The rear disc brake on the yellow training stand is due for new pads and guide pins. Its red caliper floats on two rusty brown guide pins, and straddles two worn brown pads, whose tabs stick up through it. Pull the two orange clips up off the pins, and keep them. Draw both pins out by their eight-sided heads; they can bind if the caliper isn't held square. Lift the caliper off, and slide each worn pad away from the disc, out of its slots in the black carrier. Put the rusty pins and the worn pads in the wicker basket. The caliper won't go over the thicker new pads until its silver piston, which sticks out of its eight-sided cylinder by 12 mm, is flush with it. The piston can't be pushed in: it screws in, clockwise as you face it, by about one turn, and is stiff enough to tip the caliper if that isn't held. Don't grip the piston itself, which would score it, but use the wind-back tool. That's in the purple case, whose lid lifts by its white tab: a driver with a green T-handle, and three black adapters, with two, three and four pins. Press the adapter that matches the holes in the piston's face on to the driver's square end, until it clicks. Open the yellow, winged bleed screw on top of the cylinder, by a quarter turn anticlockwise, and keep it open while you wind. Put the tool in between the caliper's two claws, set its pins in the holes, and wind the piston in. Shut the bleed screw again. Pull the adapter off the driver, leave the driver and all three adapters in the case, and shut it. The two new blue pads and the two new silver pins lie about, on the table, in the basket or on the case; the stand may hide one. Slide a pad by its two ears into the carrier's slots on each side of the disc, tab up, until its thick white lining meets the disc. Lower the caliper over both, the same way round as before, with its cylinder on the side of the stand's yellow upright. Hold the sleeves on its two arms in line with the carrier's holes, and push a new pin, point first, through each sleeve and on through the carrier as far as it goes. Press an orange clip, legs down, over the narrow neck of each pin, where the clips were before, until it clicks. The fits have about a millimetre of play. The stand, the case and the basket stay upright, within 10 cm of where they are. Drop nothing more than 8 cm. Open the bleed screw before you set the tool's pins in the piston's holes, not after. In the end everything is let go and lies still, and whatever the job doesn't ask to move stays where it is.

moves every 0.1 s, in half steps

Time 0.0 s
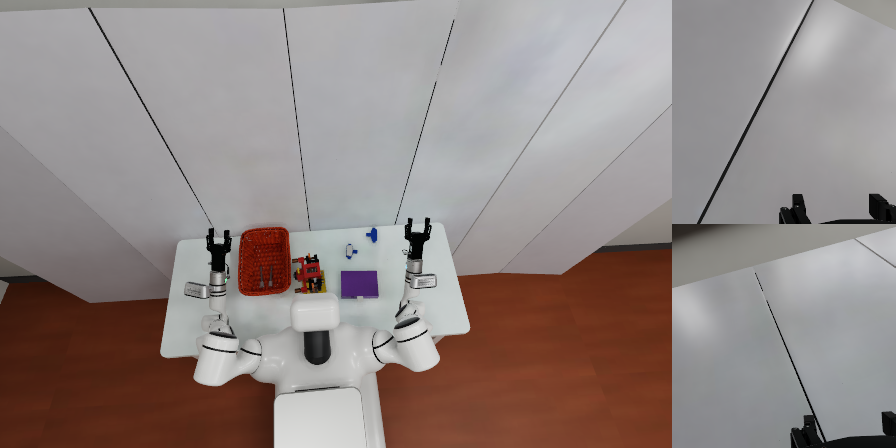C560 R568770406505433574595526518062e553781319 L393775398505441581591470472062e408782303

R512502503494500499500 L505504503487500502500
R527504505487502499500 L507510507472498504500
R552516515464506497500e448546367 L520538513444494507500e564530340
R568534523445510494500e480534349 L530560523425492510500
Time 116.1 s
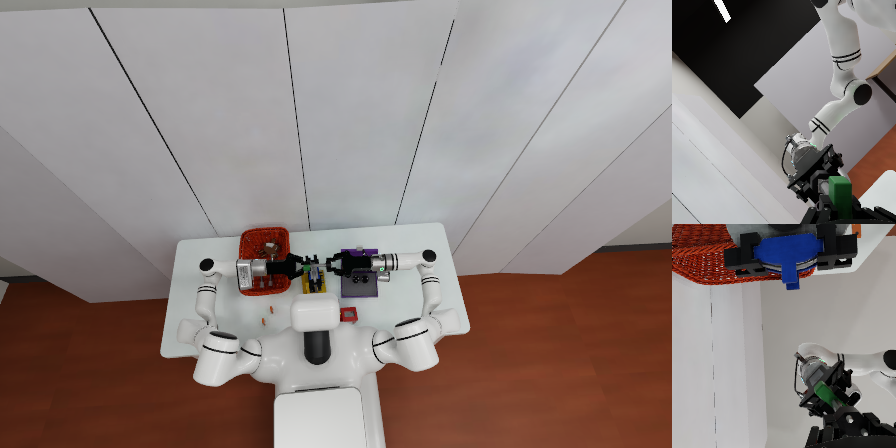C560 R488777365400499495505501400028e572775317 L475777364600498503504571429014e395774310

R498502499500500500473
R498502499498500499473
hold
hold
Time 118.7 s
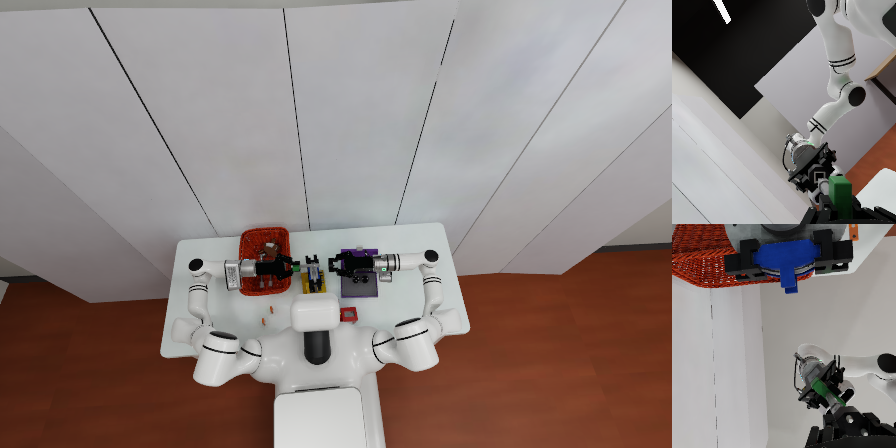C560 R490778365400501495505500400028e573774317 L466777364600497503504571429015e392772310

R506540509502500473490
R500572514502500454490
R497596520502500440490
R503612525505500430490
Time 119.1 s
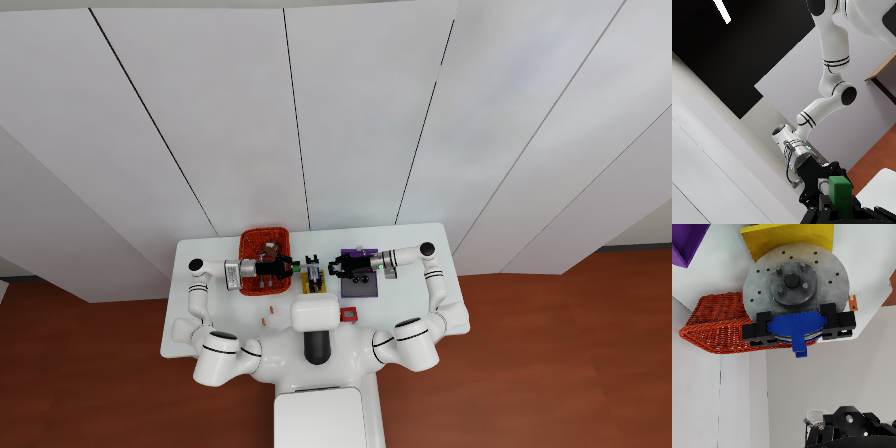C560 R490794368407535495504498400028e577769321 L466777364600497503504571429015e392772310

R507620530506498426490
R517620534507498424490
R523616535509498425490
R535612535509498425490
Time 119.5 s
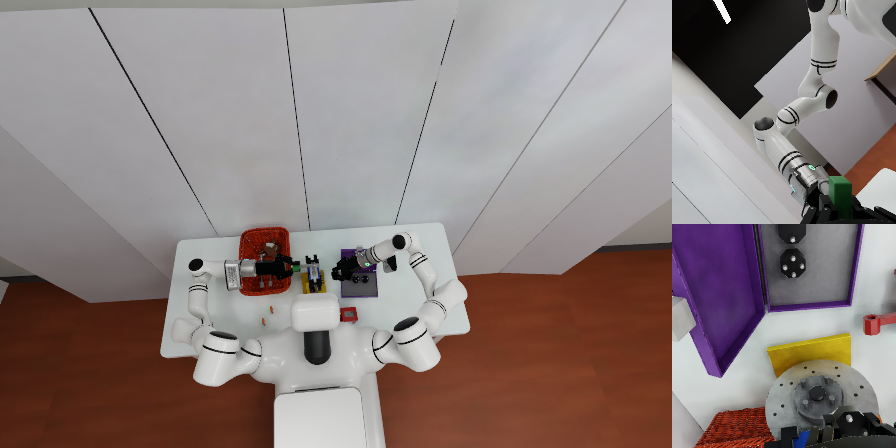C560 R495821374439579496502497400028e574761333 L466777364600497503504571429015e392772310

R539608536507498424490
R541598537506498426490
R538588533505496430490
R526564526505496447490
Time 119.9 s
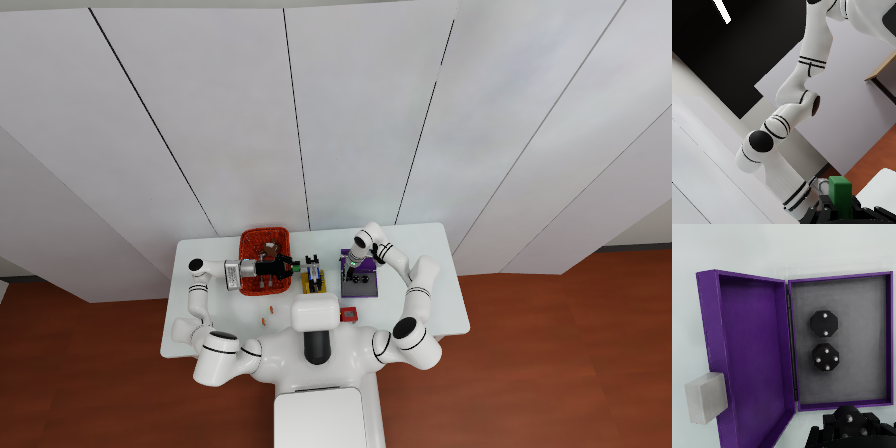C560 R505841380486599499500499400028e557756346 L466777364600497503504571429015e392772310

R514546516504496463490
R505536508503498480490
R497532501501498494490
R497518498
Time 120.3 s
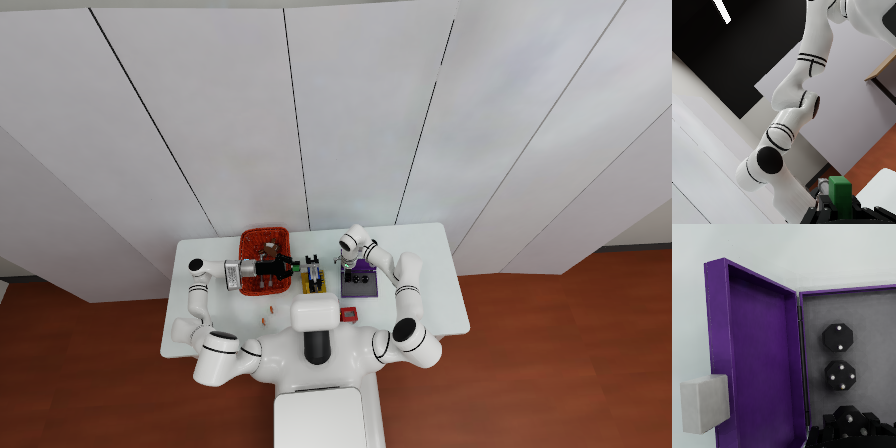C560 R507848382498600500500500400028e547756348 L466777364600497503504571429015e392772310

R499508497
hold
hold
R498514499 L507502500508500510490
R498526499501496498490 L512504500518500520490
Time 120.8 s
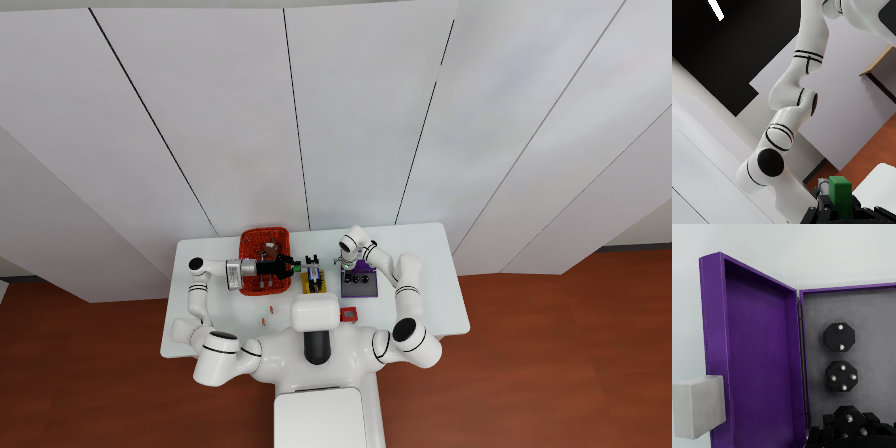C560 R507850382499600500501500400028e547757348 L467777364600502503500574432015e391771310

R498532496 L527510502535504538490
R497534498 L540518504547508553490
R499524497 L550518503553516559490
R499514497 L552518504552520560490
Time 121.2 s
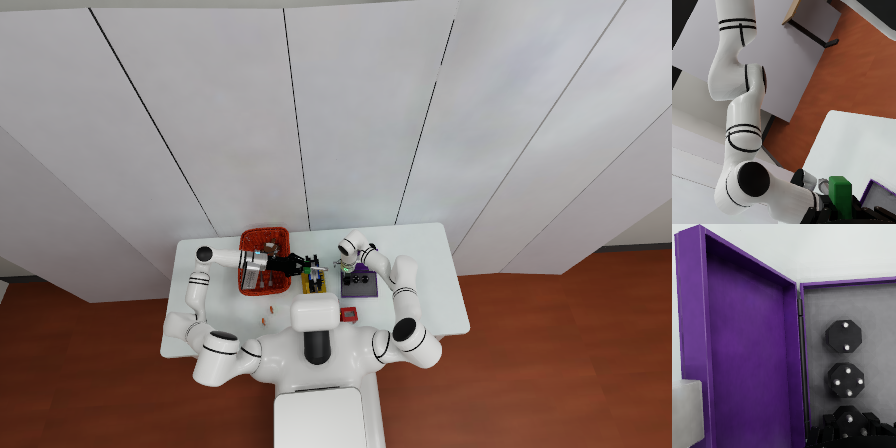C560 R506855382499600500501500400028e545759347 L474780364595533502472585455015e388767313

R500506500 L547512503549526558490
L542508505547530557490
R500502500500500500514 L527504505535526543490
R500502500500500500511 L517498503524520529490
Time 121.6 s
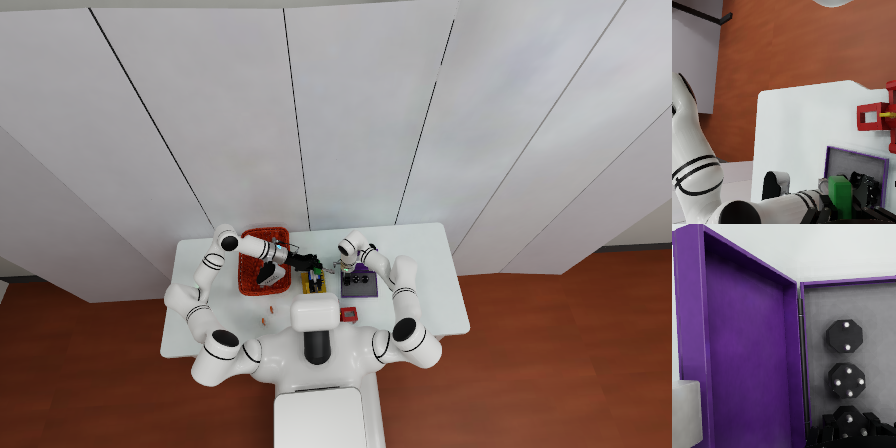C560 R506855382499600500501500400032e545759346 L482783365574567501434574491014e390754329

R500502500500500500509 L504502500511510516490
L503498499504504505490
hold
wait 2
R500486500
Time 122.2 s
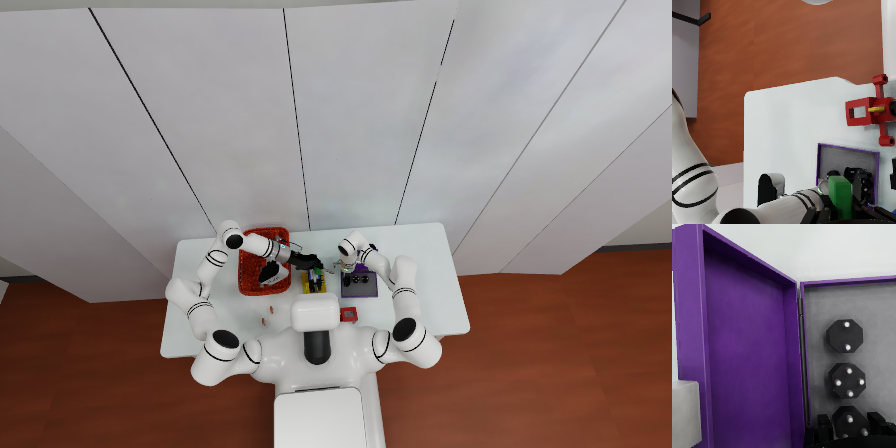C560 R506855381499600500502500400037e545758347 L483783365571570501430571495014e391751332

R500470500
R500446500501500503500
R501428498500500504500
R508406491499500513489
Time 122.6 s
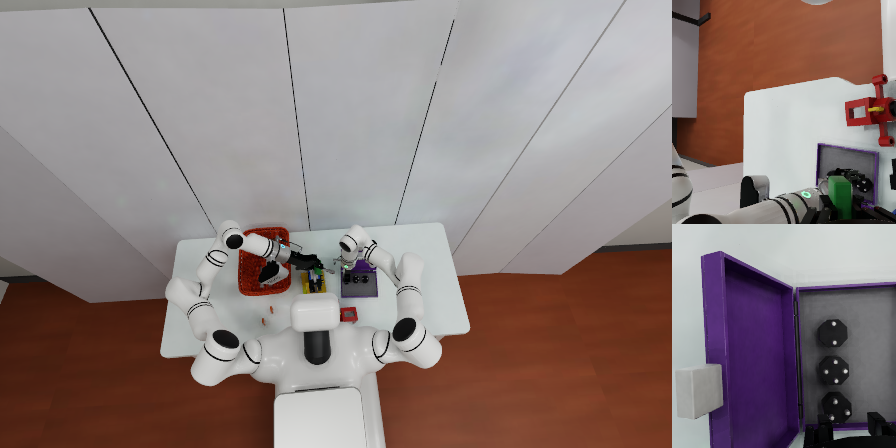C560 R506846381497600500502500400037e549756348 L483783365571570501430571495015e391751332

R512388484500500523489
R523382481499502528492
R529382480498502527500
R520380479498500529500
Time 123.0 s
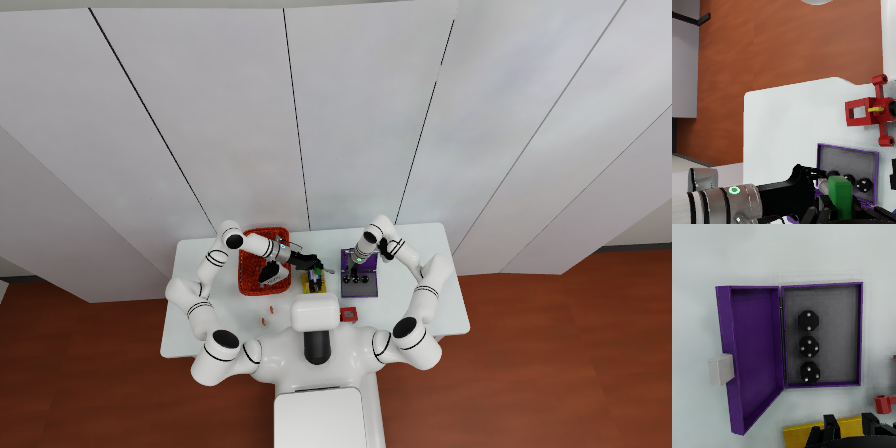C560 R507819376474597498503499400026e568750345 L483783365571570501430571495015e391751332

R508378476498500534500
R492382471497500538500e555492468
R481384470498500541500e546502467
R469394467499498544500
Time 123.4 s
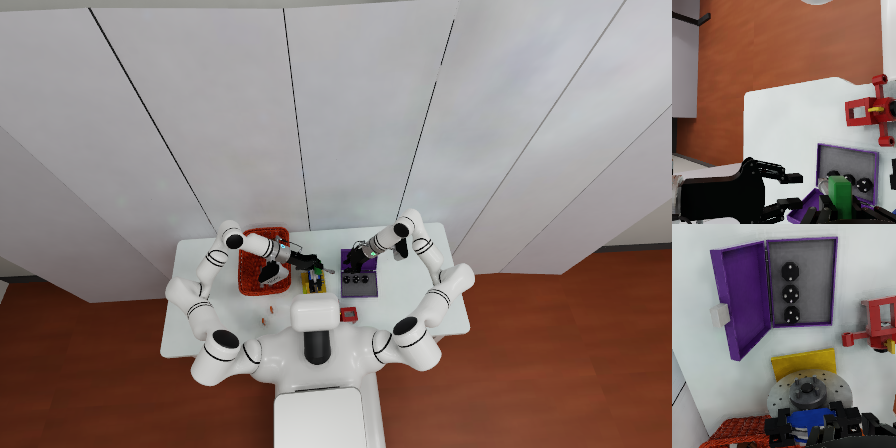C560 R503794370447585497504499400026e579748339 L483783365571570501430571495015e391751332

R463400468500498542500
R466428475498500534500
R471450482499500525500
R477482488499500513500
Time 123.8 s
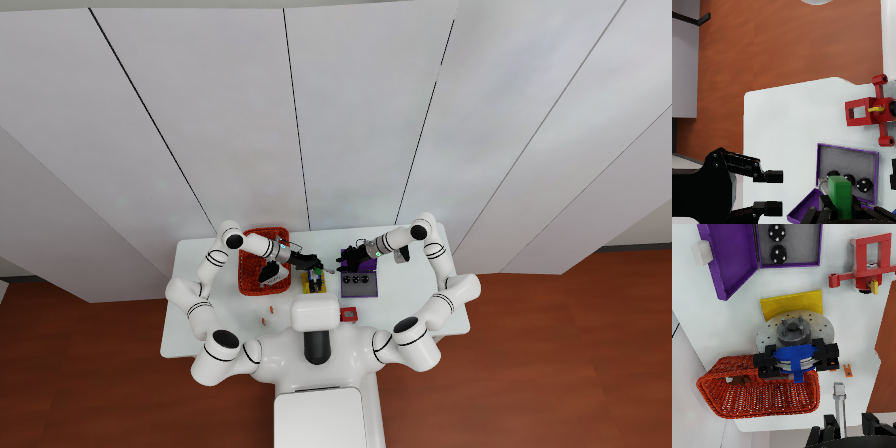C560 R497780366430571497505500400026e582751335 L483783365571570501430571495015e391751332

R478504494
R488508497
R497502498
hold
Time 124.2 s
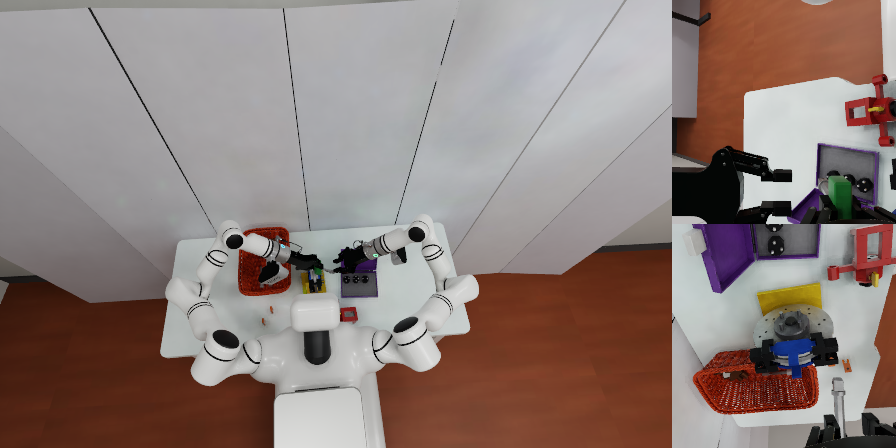C560 R495781365429571496505500400026e581752335 L483783365571570501430571495015e391751332

hold
R485510498
R472522497
R465530495498498499500
R464530497
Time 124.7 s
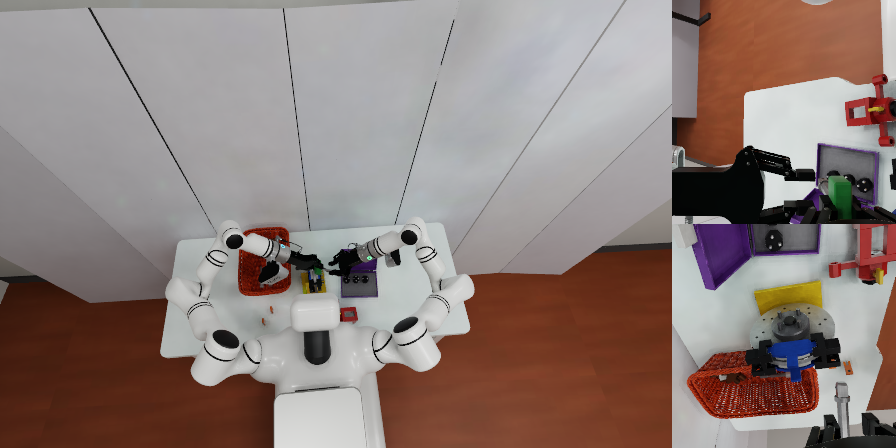C560 R490786365430571496505499400026e578755335 L483783365571570501430571495015e391751332

R469526497
R473522498
R485510498500498500473
R494502499500498500473
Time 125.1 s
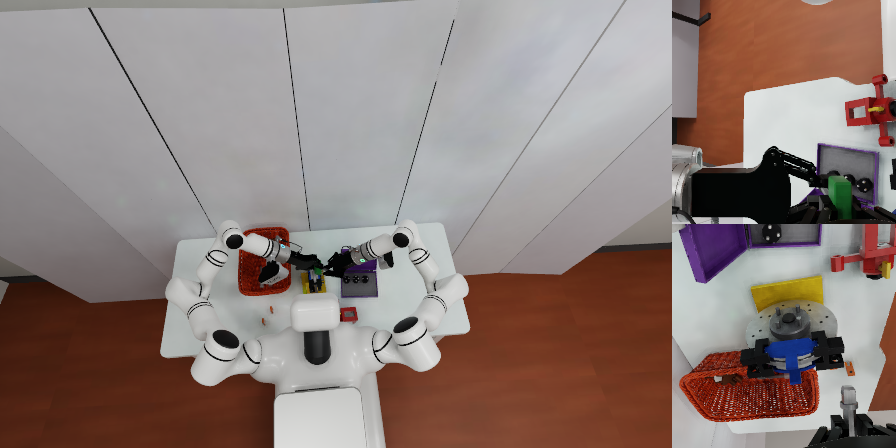C560 R486790365430571495506499400012e576757336 L483783365571570501430571495015e391751332

R500498500500500500485
R501500498500500500491
R501500498500500500491
R501500498500500500491
R501500498
hold
R500500500
hold
L500500500502500501516
L500500500502500501516
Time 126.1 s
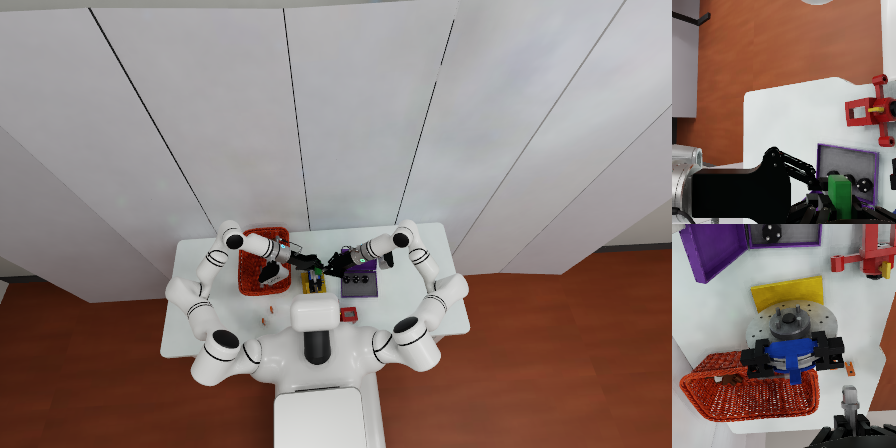C560 R486790364430571495506499400009e576757336 L483783365571570501430571495021e391751332

L500500500500500500514
hold
hold
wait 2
L487486499
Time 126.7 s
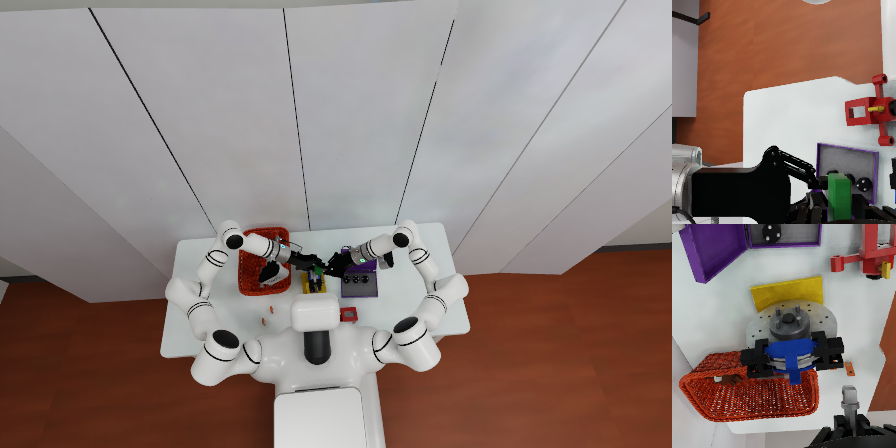C560 R486790364430571495506499400009e576757336 L482782365571570501430571495030e391750332

L472472499
R509490501 L463466503
R519480500 L463468503
R522494502509490496491 L477480502
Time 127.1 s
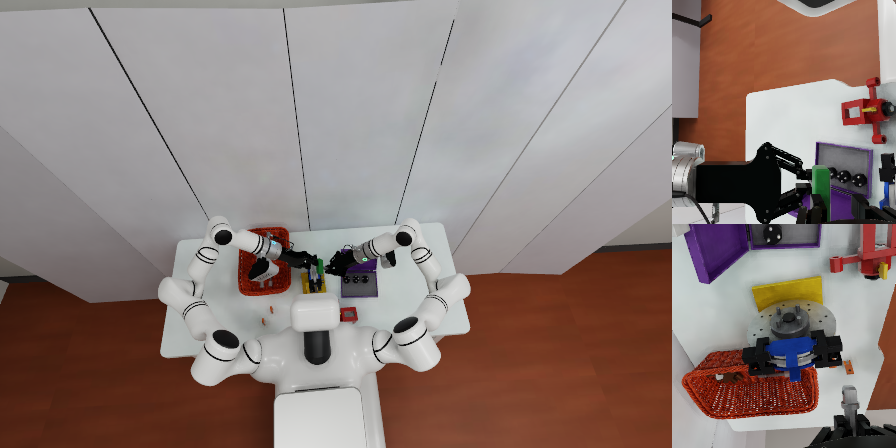C560 R488788365430571495507501400009e577756336 L476776365571570501430571495030e388747331

R521514504519480493491 L493494500
R526540504535460489491
R535556505550442484491
R539566505552434480491
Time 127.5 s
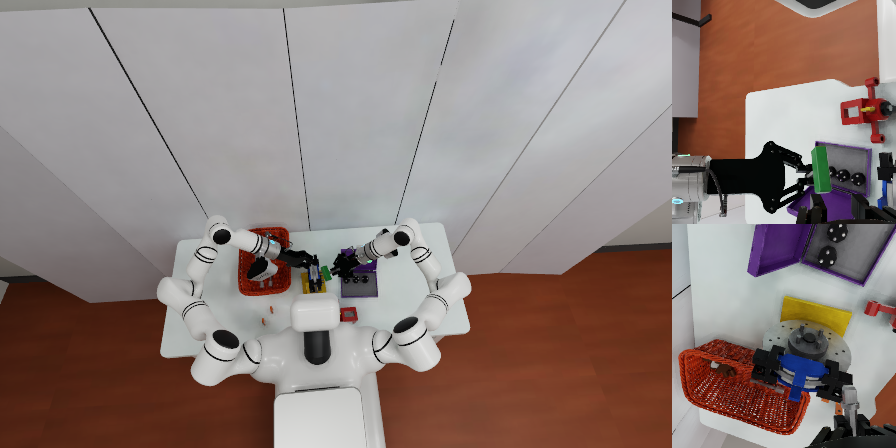C560 R493796366438579495542527413009e577755336 L476776365571570501430571495030e387746331

R539570505553428479491
R539572505550424479491
R538572507548420480491
R538570507543418480491
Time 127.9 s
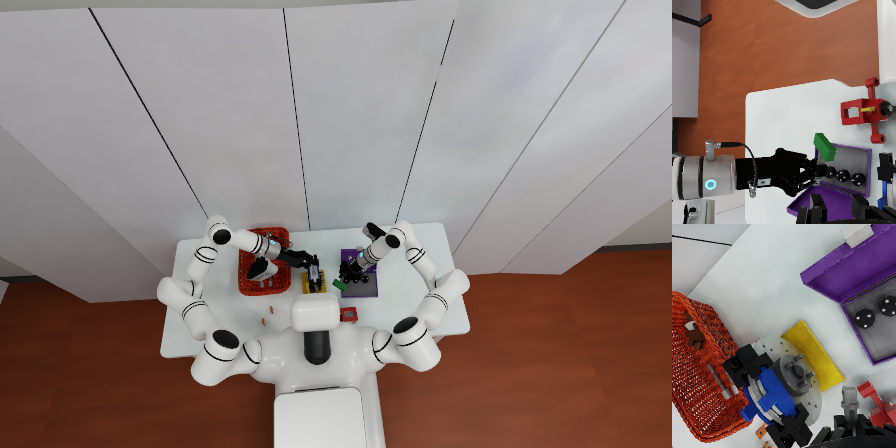C560 R502812367454589495585542467009e576755337 L476776365571570501430571495030e387746331

R536568506541418479491
R535564508538416481491
R535560508533414481491
R536556510531414480491
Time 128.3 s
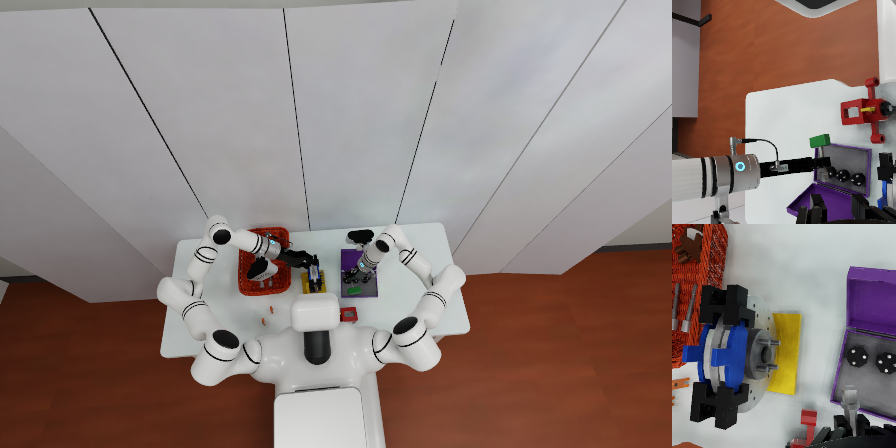C560 R510825368471596496589528537009e574754339 L476776365571570501430571495030e387746331

R534556509529412480491
R536556510523410479491
R536556510520410479491
R532556513515410479491
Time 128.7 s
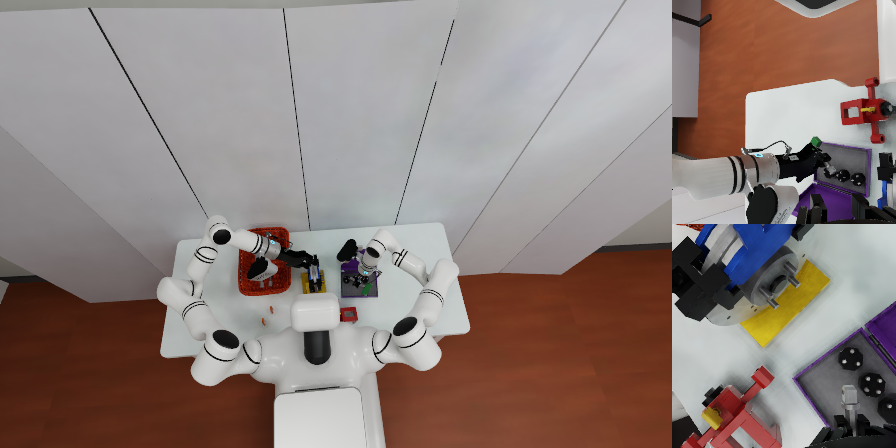C560 R518837370488599498546507588009e571752342 L476776365571570501430571495030e387746331

R534558509511410479491
R524546510508428484491
R519536507505448489491
R509532505501474494491
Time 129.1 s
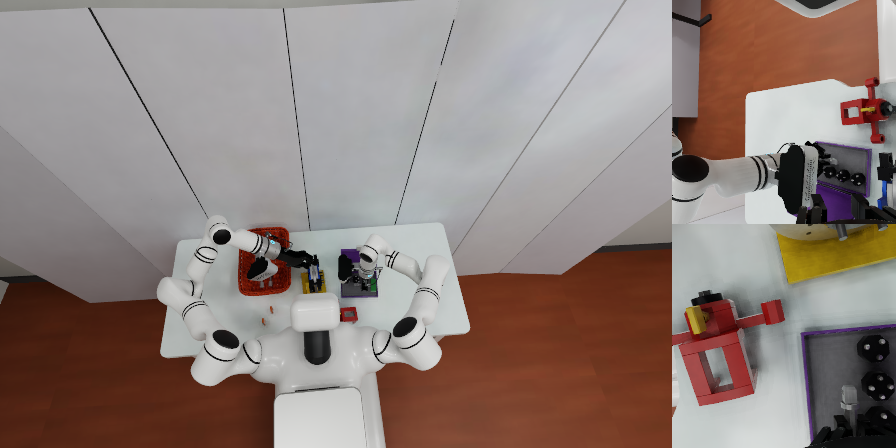C560 R523846372499600500501500600009e568752344 L476776365571570501430571495030e387746331

R502532501499492497491
R498520499
R499506497
hold
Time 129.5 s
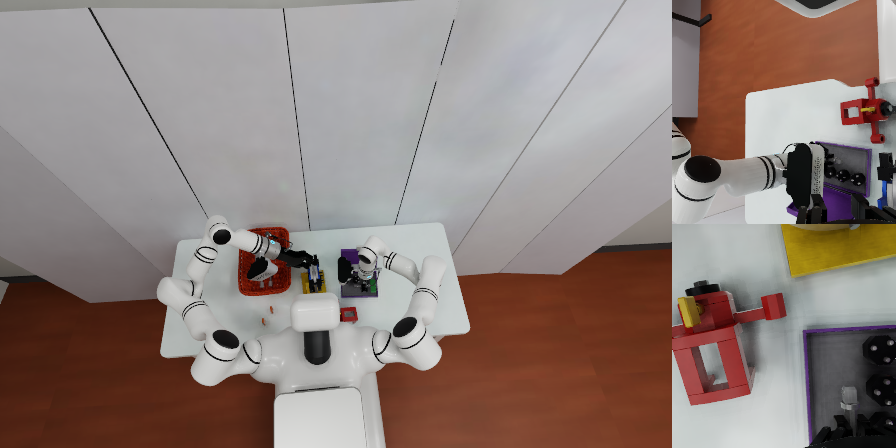C560 R523849372500600500498500600009e566754344 L476776365571570501430571495030e387746331

hold
R501514498503500499491
R502526501
R500530496
R501530498
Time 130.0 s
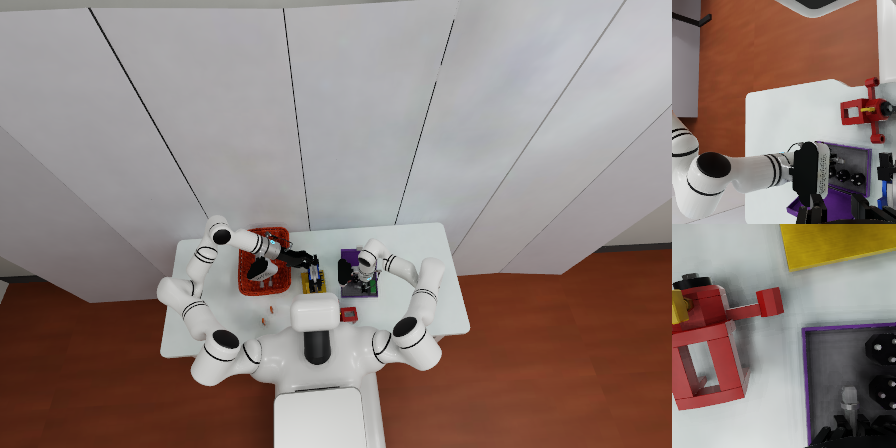C560 R523853372500600502498498600009e566756343 L476776365571570501430571495030e387746331

R499524497
R499514497
R499506497500500500514
R501504498500500500513
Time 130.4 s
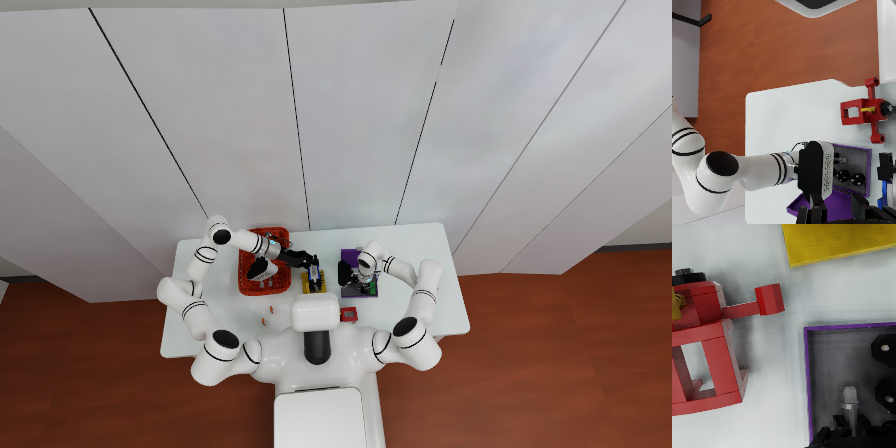C560 R523856372500600502498498600010e565757343 L476776365571570501430571495030e387746331

R501502498500500500511
hold
hold
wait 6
R501484498 L497504501493490503500
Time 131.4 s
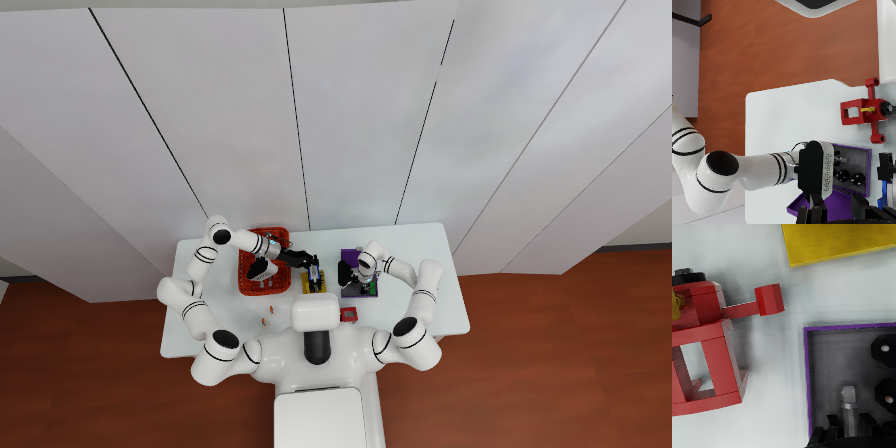C560 R523856372500600501498499600021e565757343 L476776365571570501430571493030e387746331

R501466498 L496506500484478507500
R498458503500504500540 L483524501472458511500
R497458505501510503540 L475538503463440515500
R494466499499534506528 L458558507458428514500
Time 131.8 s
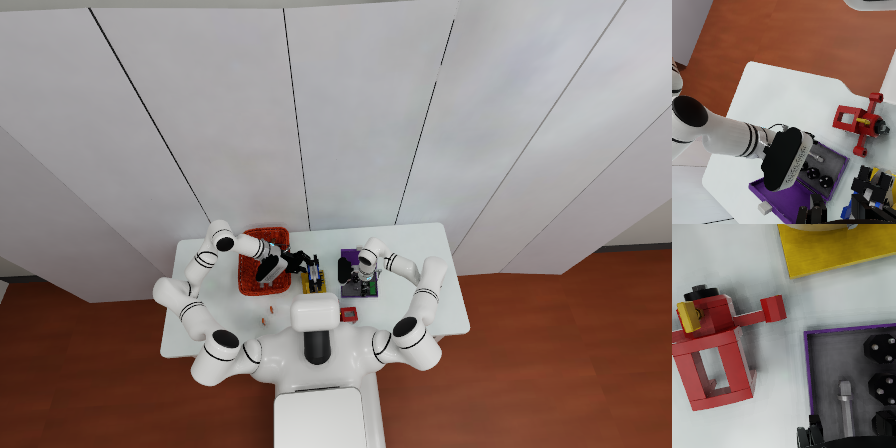C560 R522849371499600501506499600056e568754343 L472782365563577508435559452030e385745330

R493474493495558511509 L450568512459422512500
R492478483492578516500 L443576516460416511500
R490476478489590517500 L442574521463416510500
R491478473483592516500 L439574523467416508500
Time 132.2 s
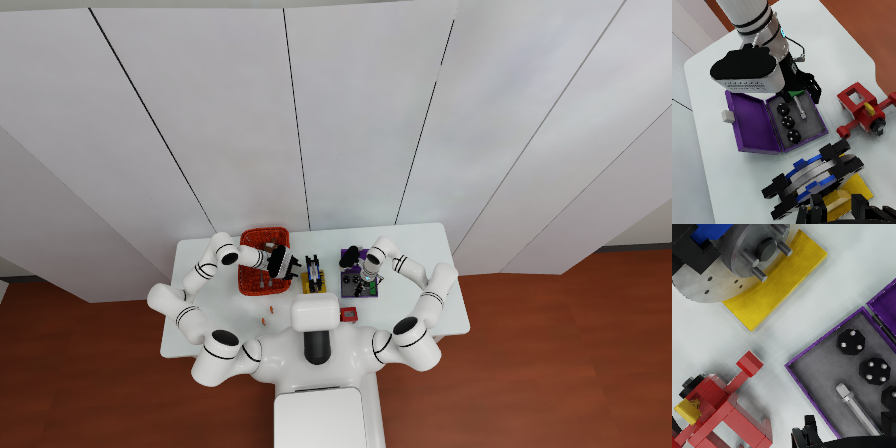C560 R520844368487599498561509579061e573756338 L460797369548585519477534409030e382748325

R489480472481592516500 L440572524471414505500
R489484465477592514500 L442574518473412502500
R489488458474592515500e520538449 L445572517475412499500
R488492455472590515500e518542441 L444574510478412498500
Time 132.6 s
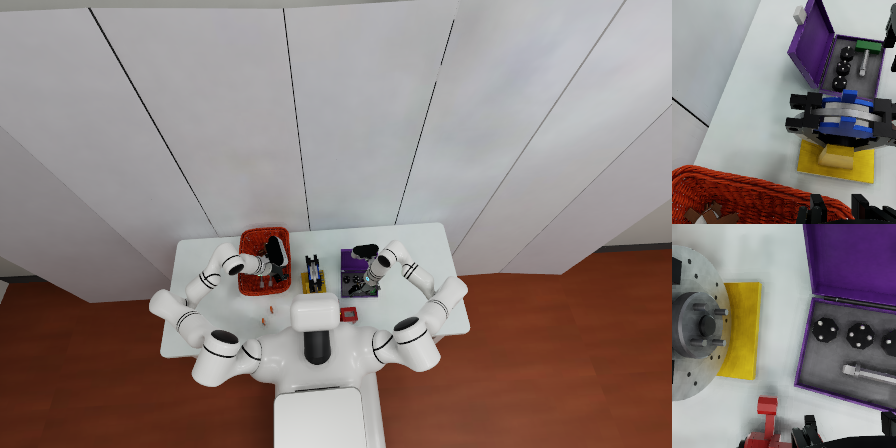C560 R517840360474596495595527518061e578762329 L448811373531591529541514410030e382754320

R488496448468590513500 L446574507480410497500
R487492452466588514500 L449574499484410495500
R487490457463588515500 L450576497490410494500
R489488460458588514500 L452578489493412493500
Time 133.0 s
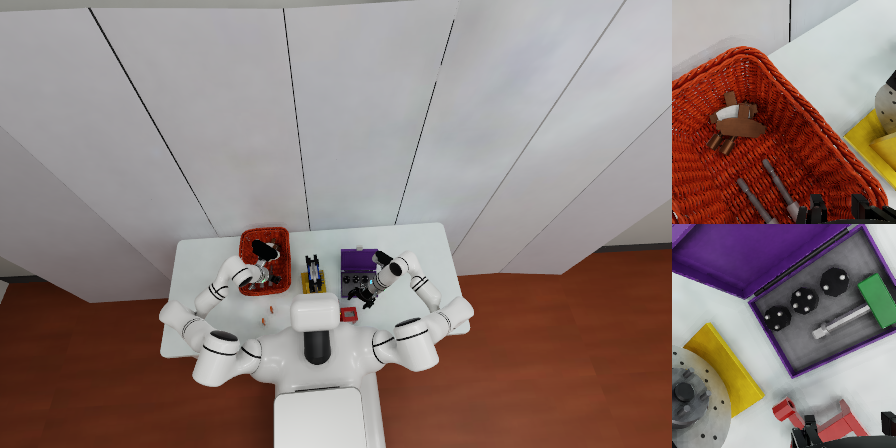C560 R515839351460591492580530449061e581768317 L436826375513593535590505456030e386764314

R488486462457584513500 L456576484495414492500
R488484467454582514500 L466562483499432494500
R485482467452580513500 L476550485500452496500
R488486474459564510500 L490538496500474496500
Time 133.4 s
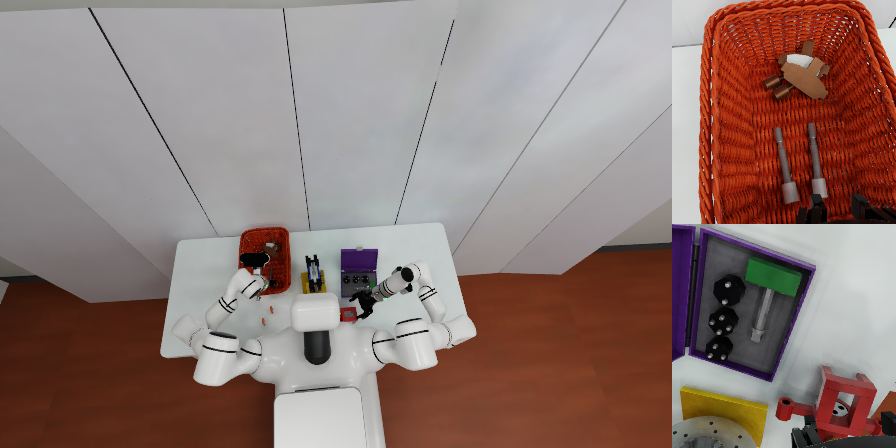C560 R513836344447584490533510406061e581772307 L429838373500593538600501498030e391773307

R488488481468548511500 L497534501499490497500
R489502491482528506500 L503518502
R487514494493510503500 L503508499
R488510500
